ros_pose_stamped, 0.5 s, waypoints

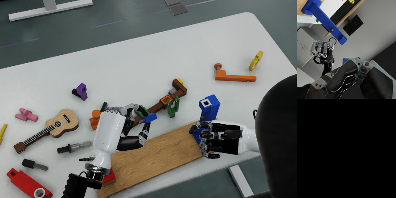R 307 -30 211, 18 76 62, 70 34 -63, 33, tips -46 122 179, -51 176 197, -52 124 145, -72 130 134, -91 136 124. L 371 72 218, 5 -100 3, 74 6 67, 13, tips 52 117 185, 55 168 195, 55 125 144, 76 130 135, 96 133 126. Camera -14 172 858, 56 -15 -82, -26 -97 0
right_pose: {position: {x: 0.3067, y: -0.0298, z: 0.2111}, orientation: {x: -0.427, y: -0.089, z: -0.381, w: 0.815}}
right_gripper: {position: 0.0326}
right_thumb: {thumb_x: -0.0462, thumb_y: 0.1218, thumb_z: 0.1790}
right_index: {index_x: -0.0510, index_y: 0.1764, index_z: 0.1966}
right_middle: {middle_x: -0.0524, middle_y: 0.1245, middle_z: 0.1449}
right_ring: {ring_x: -0.0716, ring_y: 0.1301, ring_z: 0.1338}
right_little: {little_x: -0.0909, little_y: 0.1361, little_z: 0.1237}
left_pose: {position: {x: 0.3706, y: 0.0716, z: 0.2185}, orientation: {x: 0.630, y: 0.299, z: -0.272, w: 0.664}}
left_gripper: {position: 0.0134}
left_thumb: {thumb_x: 0.0516, thumb_y: 0.1165, thumb_z: 0.1850}
left_index: {index_x: 0.0549, index_y: 0.1678, index_z: 0.1954}
left_middle: {middle_x: 0.0550, middle_y: 0.1250, middle_z: 0.1440}
left_ring: {ring_x: 0.0759, ring_y: 0.1297, ring_z: 0.1353}
left_little: {little_x: 0.0962, little_y: 0.1333, little_z: 0.1264}

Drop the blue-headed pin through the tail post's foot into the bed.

right_pose: {position: {x: 0.3229, y: -0.0015, z: 0.2097}, orientation: {x: -0.404, y: -0.040, z: -0.355, w: 0.842}}
right_gripper: {position: 0.0376}
right_thumb: {thumb_x: -0.0462, thumb_y: 0.1225, thumb_z: 0.1787}
right_index: {index_x: -0.0511, index_y: 0.1759, index_z: 0.1966}
left_pose: {position: {x: 0.3656, y: 0.0696, z: 0.2357}, orientation: {x: 0.584, y: 0.293, z: -0.267, w: 0.709}}
left_gripper: {position: 0.0000}
left_index: {index_x: 0.0549, index_y: 0.1676, index_z: 0.1954}
